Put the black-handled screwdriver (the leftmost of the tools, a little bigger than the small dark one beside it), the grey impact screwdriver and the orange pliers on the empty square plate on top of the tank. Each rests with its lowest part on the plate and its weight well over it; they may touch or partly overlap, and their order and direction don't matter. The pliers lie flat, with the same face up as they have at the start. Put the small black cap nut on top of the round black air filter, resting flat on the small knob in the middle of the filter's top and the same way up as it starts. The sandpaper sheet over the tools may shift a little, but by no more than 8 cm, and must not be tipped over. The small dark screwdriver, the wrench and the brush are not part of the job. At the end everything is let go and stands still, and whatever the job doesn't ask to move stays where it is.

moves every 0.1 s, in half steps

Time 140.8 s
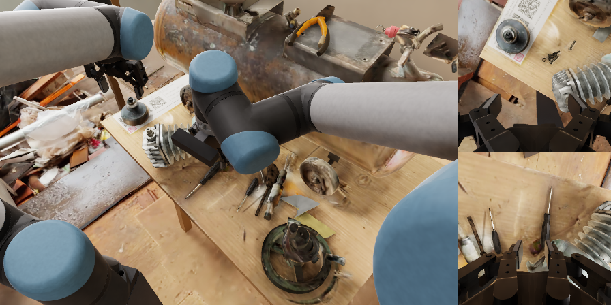C552 R490652363499599515418491556030 L433634402500600500597500475085

R429578507494506487500
R452564506498506492500
R481534506
R490514503
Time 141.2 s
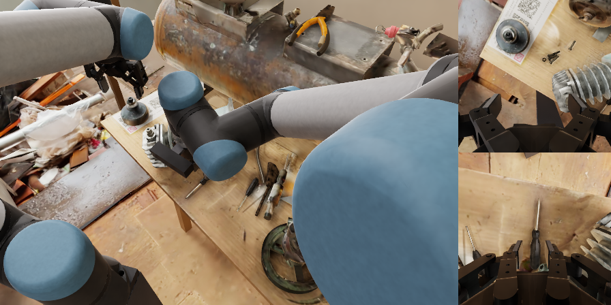C552 R482662364504599513419496559030 L433634402500600500597500475085

hold
hold
R497522505
R496546507
R498562507
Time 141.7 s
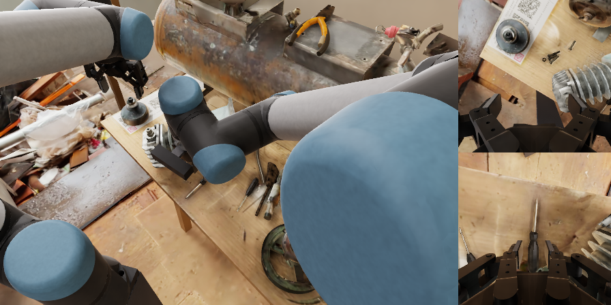C552 R481667365504599513419495559030 L433634402500600500597500475085

R500560506
R503548503
R503538503
R504522499
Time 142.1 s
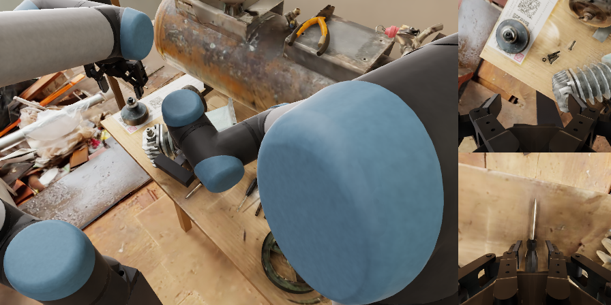C552 R481674366504599513419495559030 L433634402500600500597500475085

R504512499
R506504498
R504504499
R503504497498498499472
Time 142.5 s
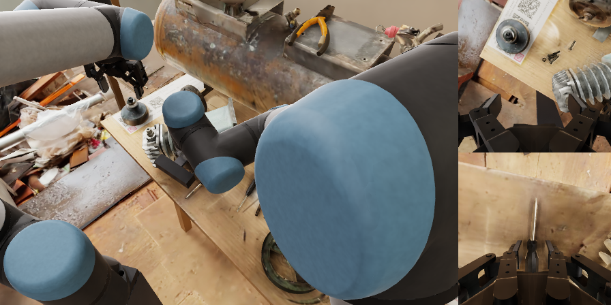C552 R481675366504599513419496559029 L433634402500600500597500475085

R501504498498498499472
R502502499500498500473
R501500502500500500487
R500500500500500500486
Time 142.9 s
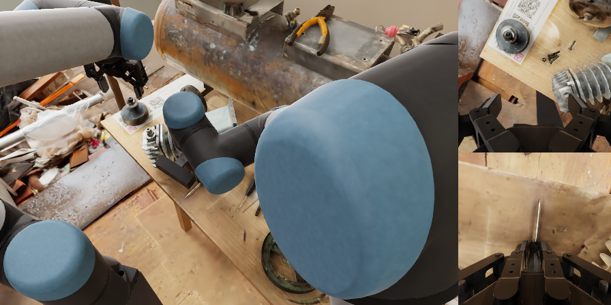C552 R481675366504599513419496558015 L433634402500600500597500475085

R502500499500500500486
hold
hold
hold
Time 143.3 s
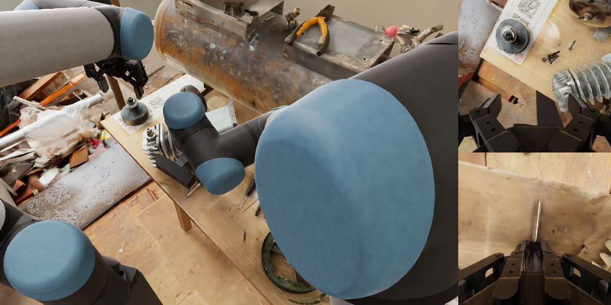C552 R481675366504599513419495558015 L433634402500600500597500475085

hold
R504492486
R509484474
R508458470
R503436476
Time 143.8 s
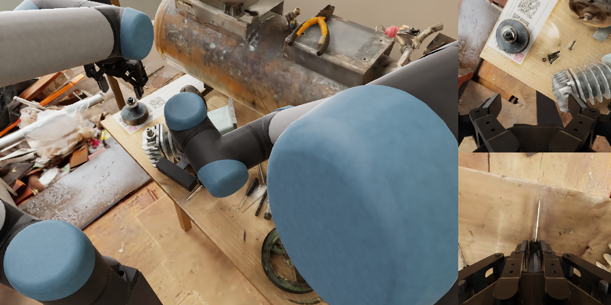C552 R483671362504599513419496558015 L433634402500600500597500475085

R497422484
R496424489
R514412490505500503490
R534400488508498506490
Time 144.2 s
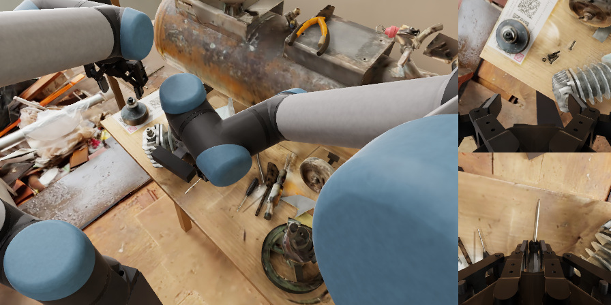C552 R485658360504599514419495558015 L433634402500600500597500475085

R559380486511496509490
R572374489511496509490
R575364494512496507490
R573362501510496505490
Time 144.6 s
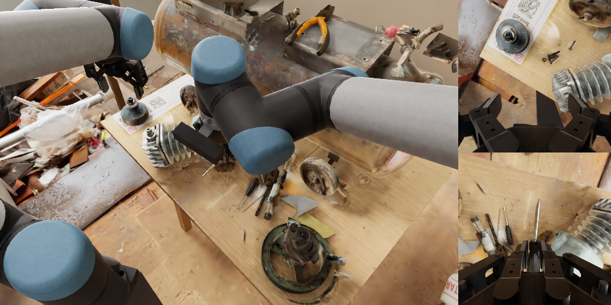C552 R497635358499598520418488556015 L433634402500600500597500475085

R568358511507496502490
R566356517506496500490
R564356524505496496490
R565358528503496497490
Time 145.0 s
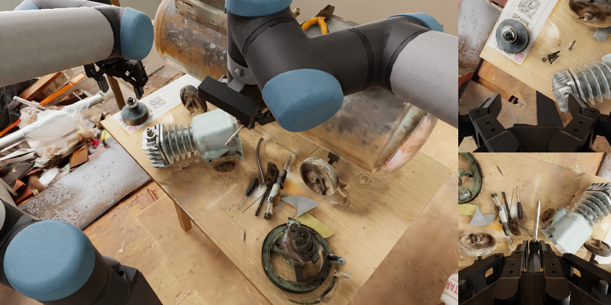C552 R509611361499597523416487553015 L433634402500600500597500475085

R571360535501498496490
R576364537
R589376544499500496490
R599388549497500497490
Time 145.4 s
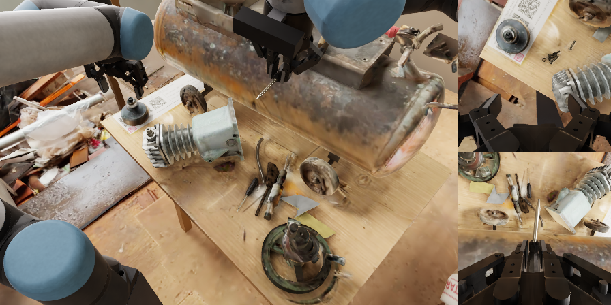C552 R524588368502598521416490553015 L433634402500600500597500475085

R616418557493502496490
R627444559491504497490
R628484557491508499490
R623504554492508500490
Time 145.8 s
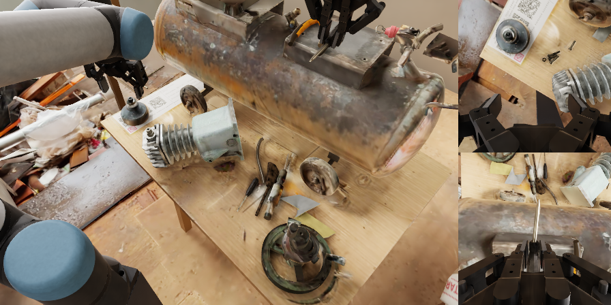C552 R547580378504599516418494556015 L433634402500600500597500475085

R589526538494506500490
R558534524494502500490
R521524508
R510510505
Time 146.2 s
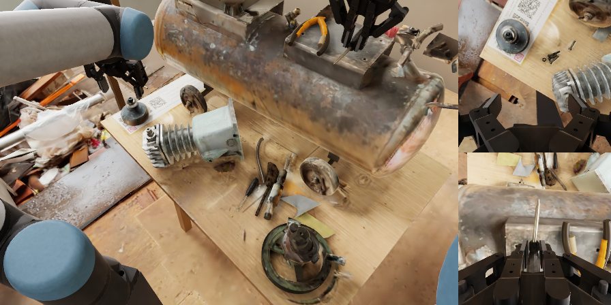C552 R557585382504599512419497558015 L433634402500600500597500475085

hold
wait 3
R498510501
R498520501
R498526501
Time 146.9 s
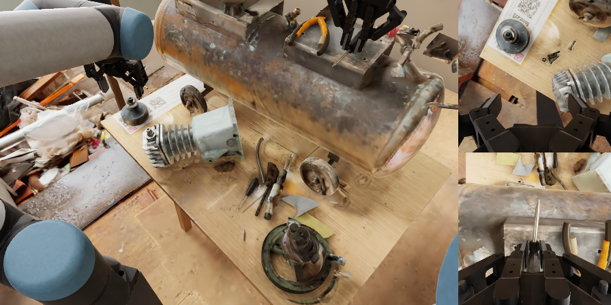C552 R557587382504599512419496558015 L433634402500600500597500475085

R500522500
R499514498
R499508498
hold
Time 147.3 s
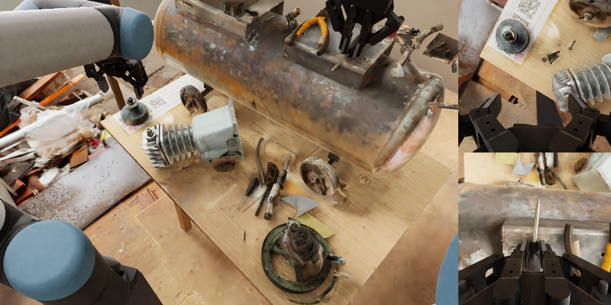C552 R557589382504599512419496558015 L433634402500600500597500475085

hold
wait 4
R498500499500500500516
R498498499500500500516
R499476496500500500516
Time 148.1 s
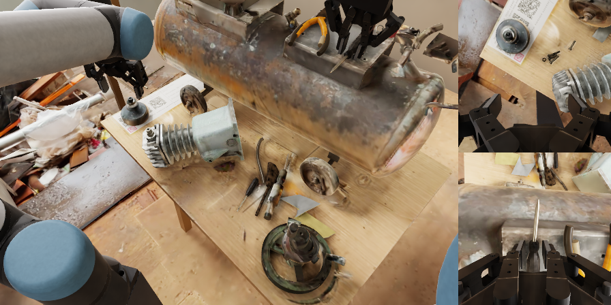C552 R557589382504599512419496558027 L433634402500600500597500475085

R498452494500500500507
R491440486
R487446479502500501500
R466474450506496505500
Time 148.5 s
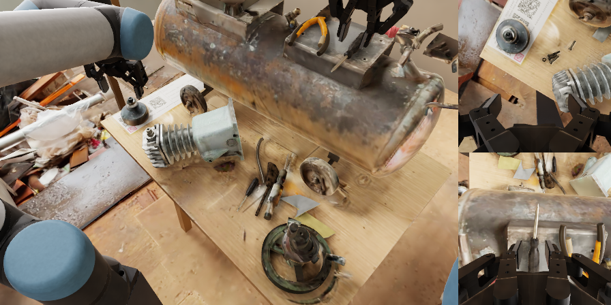C552 R555581379504599512419496558031 L433634402500600500597500475085

R448494426509492508500
R432534408509488510510
R432560408511488509510
R441600424512488511509
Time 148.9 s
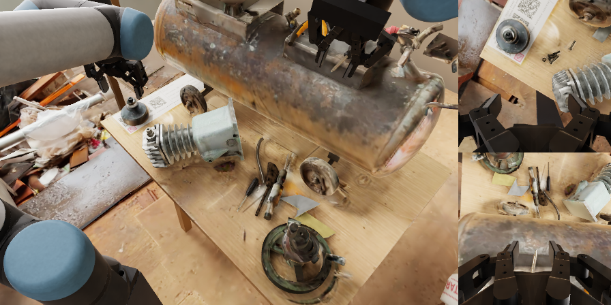C552 R544588364497598518415488552041 L433634402500600500597500475085

R450620440512488511500
R465640461511488509500
R472646471511488509500
R480650483511490507500
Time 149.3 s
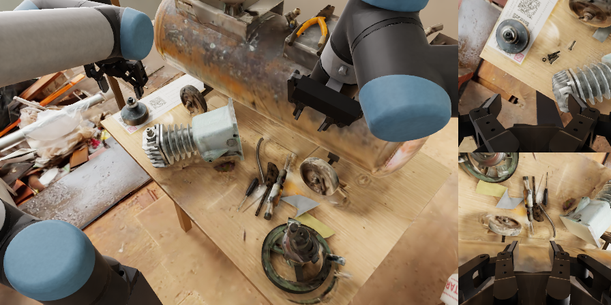C552 R537613356489596525413479544041 L433634402500600500597500475085

R484650488509490510500
R488652493509492508500
R489654497509492508500
R490650503508492506500
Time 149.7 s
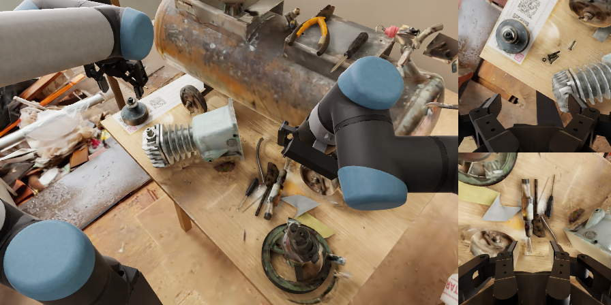C552 R535641355483594530412472538041 L433634402500600500597500475085

R491644505508492506500
R492614509505494503500
R493588511
R497542509
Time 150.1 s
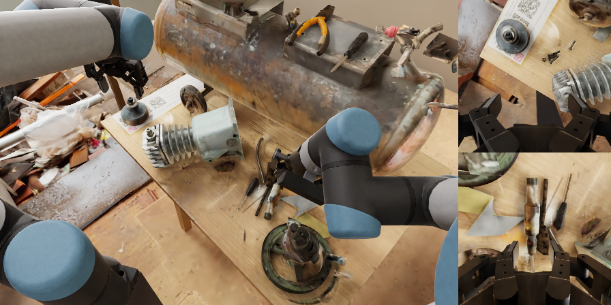C552 R533660357480593532411469534041 L433634402500600500597500475085

R499520502
hold
hold
R494522508502500499500
R489544518504502499500
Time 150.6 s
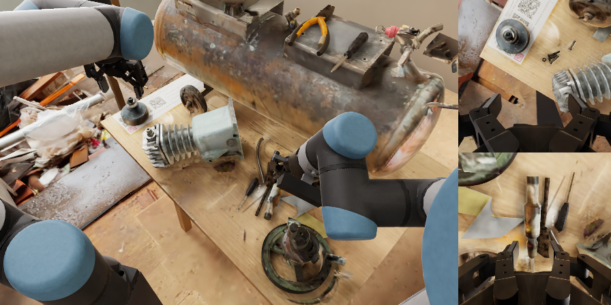C552 R532663358480592533411469534041 L433634402500600500597500475085

R486558523
R487554521
R491542517
R492532515
